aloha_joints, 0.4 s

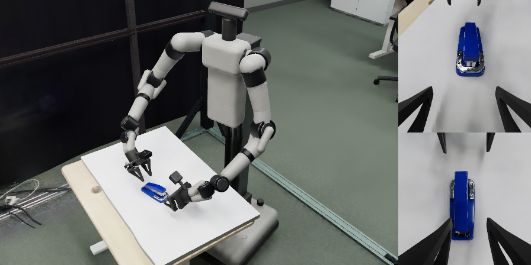R joints -8 39 -26 -95 -11 6 -65, 475 -104 92, 0 64 -77, 100 0 0, 45. L joints -4 23 -21 -75 -11 -13 -65, 472 45 53, 2 -82 -57, -100 -2 0, 82. Torso joints 640. Base. Camera 1396 920 1255, -65 -51 -56, -62 78 0
[-0.076, 0.409, -0.361, -1.309, -0.198, -0.221, -1.137, 0.91, -0.142, 0.680, -0.457, -1.654, -0.197, 0.101, -1.135, 0.50, 0.640, 0.000, 0.000, 0.000]

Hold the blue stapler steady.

[-0.064, 0.401, -0.377, -1.320, -0.210, -0.209, -1.116, 0.91, -0.136, 0.672, -0.475, -1.668, -0.208, 0.113, -1.125, 0.51, 0.640, 0.000, 0.000, 0.000]
